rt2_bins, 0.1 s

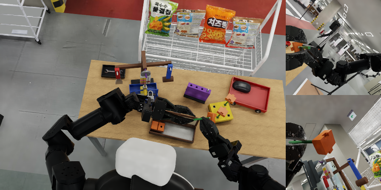R 339 -224 308, 74 59 31, -13 58 -81, 7. L 335 -170 335, -15 -98 -13, -72 19 -66, 21. Camera -8 16 1328, 39 2 -92, 9 -100 2

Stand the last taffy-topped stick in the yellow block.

0 128 128 128 128 128 128 255 129 141 129 128 128 128 195
